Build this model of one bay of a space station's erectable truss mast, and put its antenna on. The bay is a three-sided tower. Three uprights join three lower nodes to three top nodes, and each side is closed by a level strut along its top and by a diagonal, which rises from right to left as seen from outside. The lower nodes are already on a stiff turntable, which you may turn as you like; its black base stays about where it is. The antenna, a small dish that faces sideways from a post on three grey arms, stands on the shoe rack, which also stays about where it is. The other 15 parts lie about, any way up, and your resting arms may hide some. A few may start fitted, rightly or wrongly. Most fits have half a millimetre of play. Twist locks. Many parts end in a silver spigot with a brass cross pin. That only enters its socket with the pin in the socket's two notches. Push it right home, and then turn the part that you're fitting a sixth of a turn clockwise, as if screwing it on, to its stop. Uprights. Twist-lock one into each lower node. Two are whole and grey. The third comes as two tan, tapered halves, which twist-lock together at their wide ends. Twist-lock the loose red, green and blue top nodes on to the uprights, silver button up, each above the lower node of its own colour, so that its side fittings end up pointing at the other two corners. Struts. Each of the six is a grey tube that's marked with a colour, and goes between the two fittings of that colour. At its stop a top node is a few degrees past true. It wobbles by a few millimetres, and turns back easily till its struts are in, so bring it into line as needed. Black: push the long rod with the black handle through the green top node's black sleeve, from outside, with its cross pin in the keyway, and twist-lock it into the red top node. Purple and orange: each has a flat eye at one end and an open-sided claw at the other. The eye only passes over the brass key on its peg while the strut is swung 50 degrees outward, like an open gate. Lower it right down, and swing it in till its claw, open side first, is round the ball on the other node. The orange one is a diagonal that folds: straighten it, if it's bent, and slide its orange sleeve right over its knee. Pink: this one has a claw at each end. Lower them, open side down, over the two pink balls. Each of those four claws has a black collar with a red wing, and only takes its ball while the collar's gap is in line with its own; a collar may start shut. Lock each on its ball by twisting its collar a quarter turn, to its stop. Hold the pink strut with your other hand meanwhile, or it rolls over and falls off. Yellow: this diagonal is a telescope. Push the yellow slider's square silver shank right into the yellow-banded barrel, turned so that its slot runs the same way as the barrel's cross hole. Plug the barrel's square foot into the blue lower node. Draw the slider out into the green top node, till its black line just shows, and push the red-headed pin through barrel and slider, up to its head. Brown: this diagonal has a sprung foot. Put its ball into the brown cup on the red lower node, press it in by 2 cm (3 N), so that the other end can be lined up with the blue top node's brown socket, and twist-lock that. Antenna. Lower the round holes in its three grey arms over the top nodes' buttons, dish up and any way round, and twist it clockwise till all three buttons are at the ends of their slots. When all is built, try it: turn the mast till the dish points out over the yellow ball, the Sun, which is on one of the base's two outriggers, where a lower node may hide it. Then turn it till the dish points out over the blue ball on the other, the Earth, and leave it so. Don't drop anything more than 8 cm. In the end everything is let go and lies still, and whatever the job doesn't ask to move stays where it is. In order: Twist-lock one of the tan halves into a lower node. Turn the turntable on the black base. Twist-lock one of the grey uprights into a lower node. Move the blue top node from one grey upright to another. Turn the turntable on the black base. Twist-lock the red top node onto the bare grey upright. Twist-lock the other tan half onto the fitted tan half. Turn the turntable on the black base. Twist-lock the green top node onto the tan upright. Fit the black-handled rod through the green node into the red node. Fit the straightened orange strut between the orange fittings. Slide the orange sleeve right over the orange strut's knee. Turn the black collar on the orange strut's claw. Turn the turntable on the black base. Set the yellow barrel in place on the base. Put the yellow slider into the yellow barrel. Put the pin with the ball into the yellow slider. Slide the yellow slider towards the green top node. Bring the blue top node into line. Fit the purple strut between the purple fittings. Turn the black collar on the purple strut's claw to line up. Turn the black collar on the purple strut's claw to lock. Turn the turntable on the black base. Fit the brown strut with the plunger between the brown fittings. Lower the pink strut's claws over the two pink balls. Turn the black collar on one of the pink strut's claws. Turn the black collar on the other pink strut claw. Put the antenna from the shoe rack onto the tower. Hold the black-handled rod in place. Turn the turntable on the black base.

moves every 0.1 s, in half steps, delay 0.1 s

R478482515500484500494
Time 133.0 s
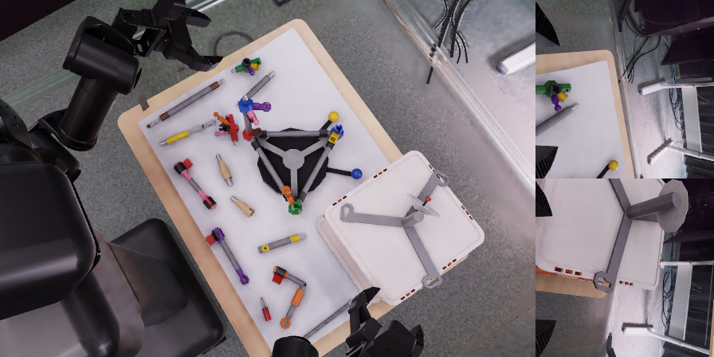C575 R568730248557559558572497431094e462725199 L475733393576560526531501405095e386726319

R456462530497468501494
R448458535496464500489
R446462539497464498492
R466480524498476499495
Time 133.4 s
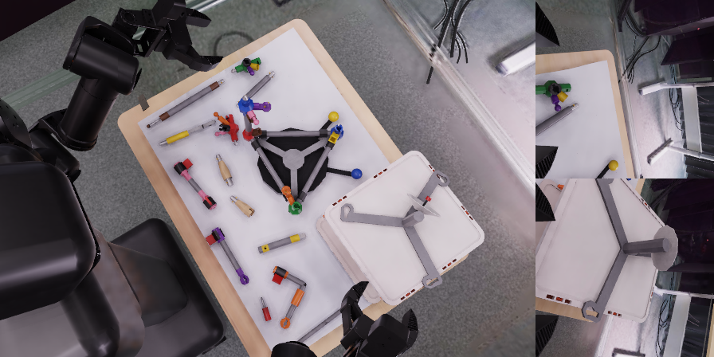C575 R559723254544560567585497448086e466723192 L475733393576560526531501405095e386726319

R463482525497476501492e518486469
R448480535497468501494e521484466
R466484524498478499495
R463492525498478499492
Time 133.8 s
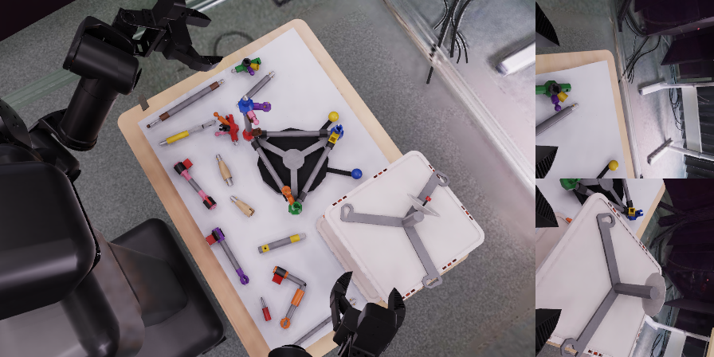C575 R551719259530561573593496465079e470720186 L475733393576560526531501405095e386726319

R446490536497468501494
R459492528497476501495
R462496527498478499493
R446500536498468499494
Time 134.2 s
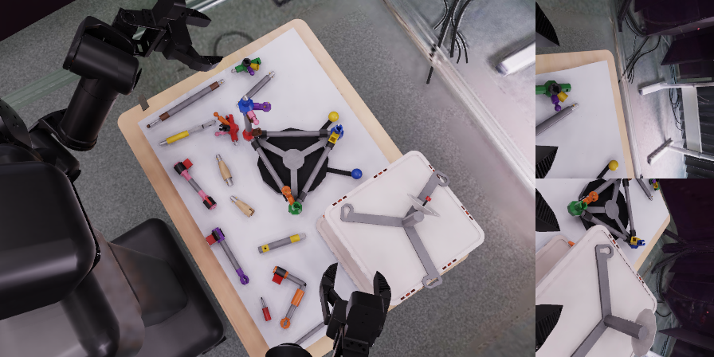C575 R543718265517562576598496481072e472718183 L475733393576560526531501405095e386726319

R459502528497476501495
R460508526497478501492
R448512535497470501493
R459512528499476502495e513488484
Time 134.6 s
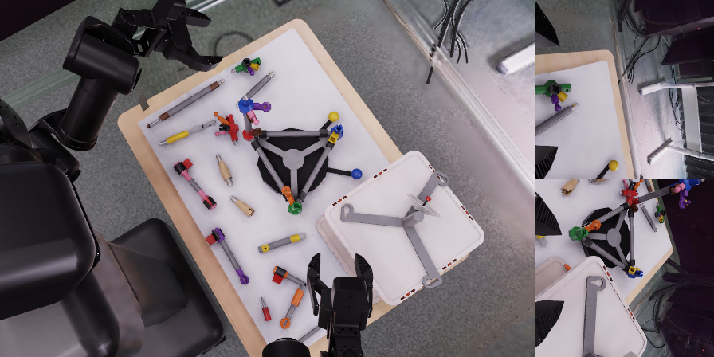C575 R533719271502563577600496500064e474717182 L475733393576560526531501405095e386726319

R462518527499478502493e511488484
R453526531496472500494
R458524527497476501495
R460526526499476502492
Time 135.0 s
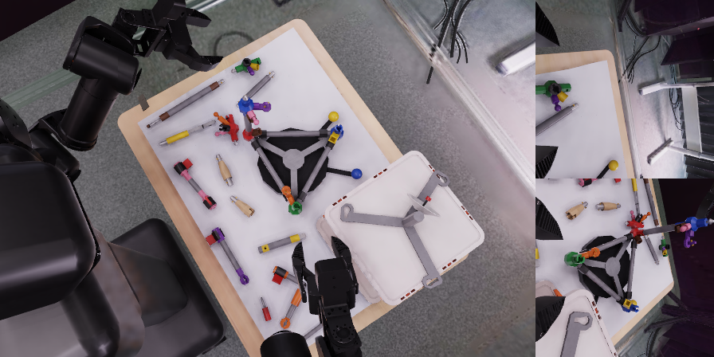C575 R524723277488564576598497518057e476716180 L475733393576560526531501405095e386726319

R453536531497472501494
R458534527497476501500
R459538525497476501500e515492494
R455546528497474501500e516492495
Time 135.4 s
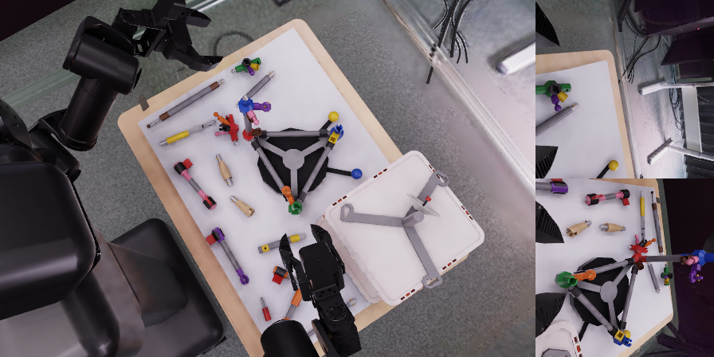C575 R516729283475565572594497535051e477715181 L475733393576560526531501405095e386726319

R459548525497474501500
R461550524499476502500
R464556523497476501500
R460560526496476503500
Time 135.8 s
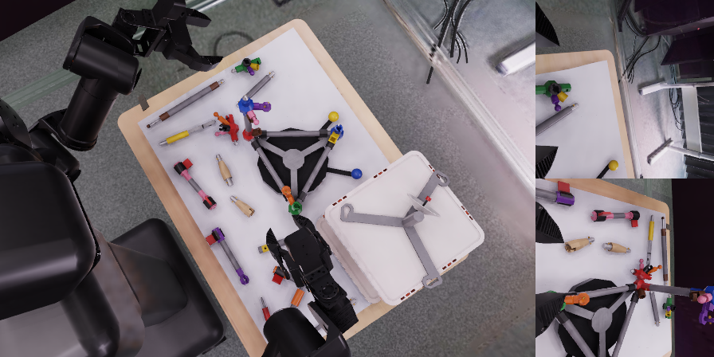C575 R508739288462566565586498552051e479715181 L475733393576560526531501405095e386726319

R475536516497486501500
R477540512499486502500
R474552518500480500500
R469562519497480501500e515500522
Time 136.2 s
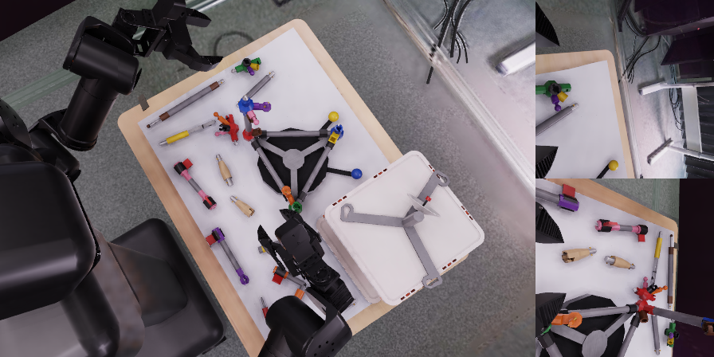C575 R502748292454566559578499562051e481715185 L475733393576560526531501405095e386726319

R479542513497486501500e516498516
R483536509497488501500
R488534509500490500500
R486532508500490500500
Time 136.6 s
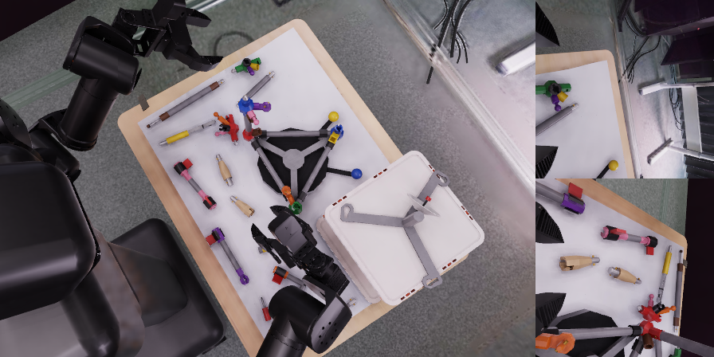C575 R498757294448566554571500570051e483715188 L475733393576560526531501405095e386726319

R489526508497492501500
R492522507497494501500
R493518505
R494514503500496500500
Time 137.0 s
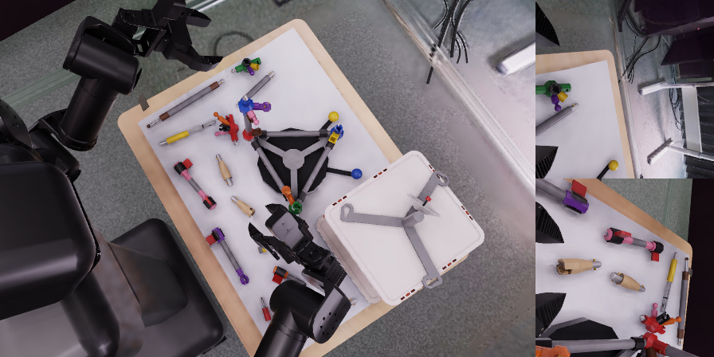C575 R496762296445567550568501573051e483716191 L475733393576560526531501405095e386726319

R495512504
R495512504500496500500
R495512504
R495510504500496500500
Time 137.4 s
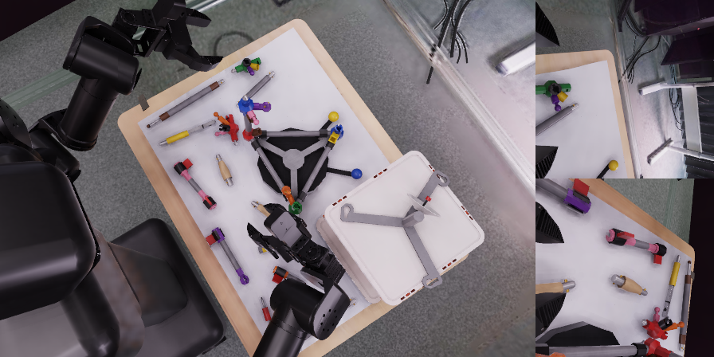C575 R495764296444566549566501575051e483716192 L475733393576560526531501405095e386726319

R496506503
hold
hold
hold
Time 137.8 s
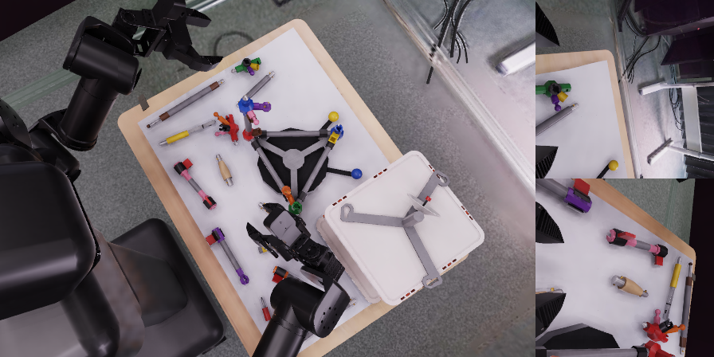C575 R494765296443566549565501576051e483716192 L475733393576560526531501405095e386726319

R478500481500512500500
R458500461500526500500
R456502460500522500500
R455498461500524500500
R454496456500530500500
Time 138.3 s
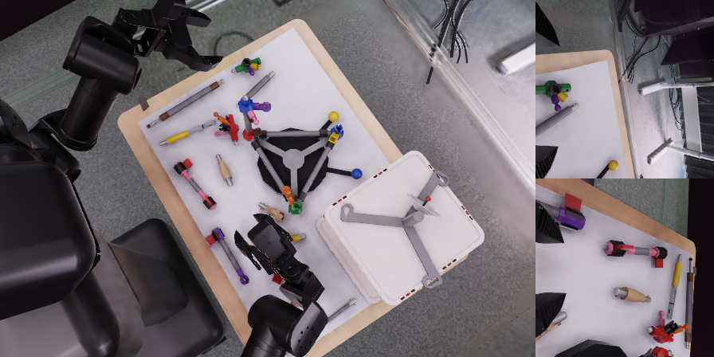C575 R488766291451567556576501565051e474717181 L475733393576560526531501405095e386726319

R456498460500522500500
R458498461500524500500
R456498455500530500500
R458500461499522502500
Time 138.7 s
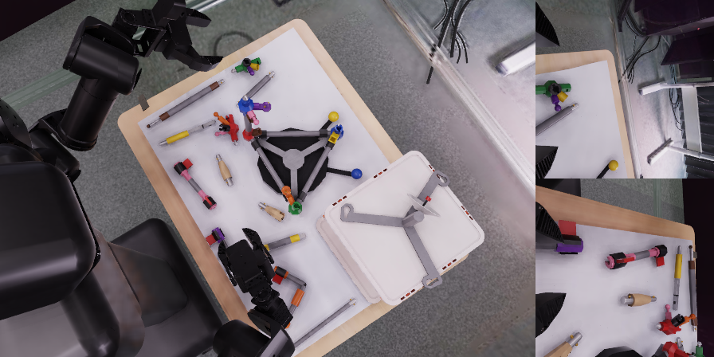C575 R479766283464567565587500549051e459714169 L475733393576560526531501405095e386726319

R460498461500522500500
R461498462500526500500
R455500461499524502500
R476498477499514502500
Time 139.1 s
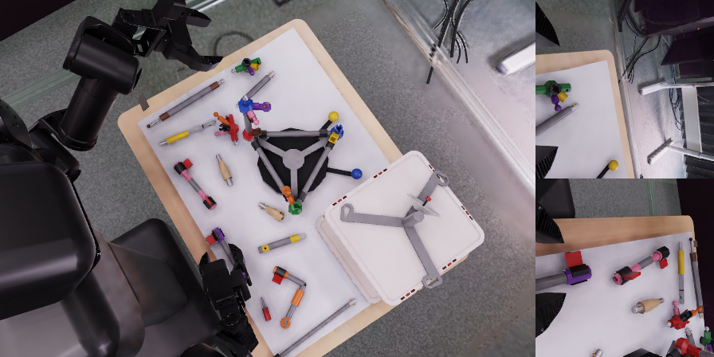C575 R471766275476567570594500533051e445708159 L475733393576560526531501405095e386726319

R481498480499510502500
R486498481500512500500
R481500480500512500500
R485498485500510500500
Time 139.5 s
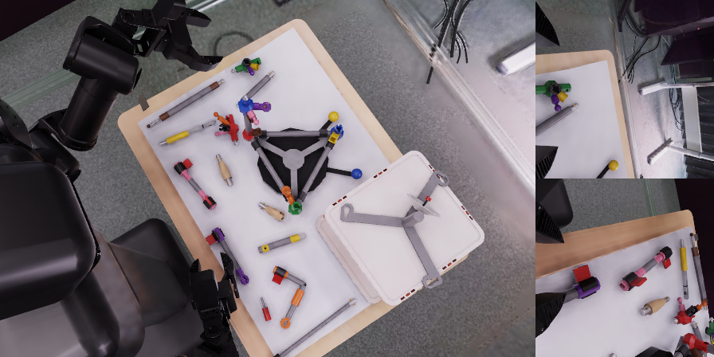C575 R467766271481567572597501525051e436703155 L475733393576560526531501405095e386726319

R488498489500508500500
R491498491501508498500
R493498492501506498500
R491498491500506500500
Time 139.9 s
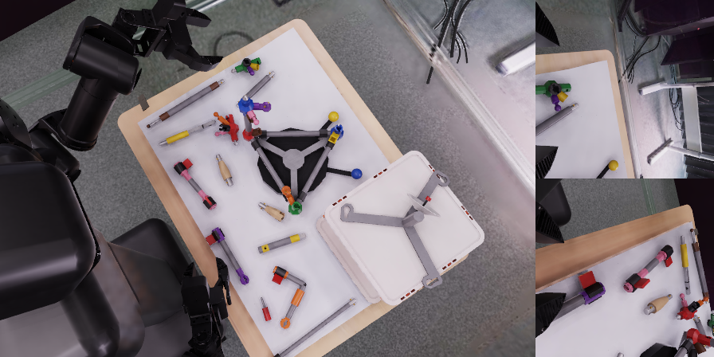C575 R464766269486567573598500519051e431700153 L475733393576560526531501405095e386726319

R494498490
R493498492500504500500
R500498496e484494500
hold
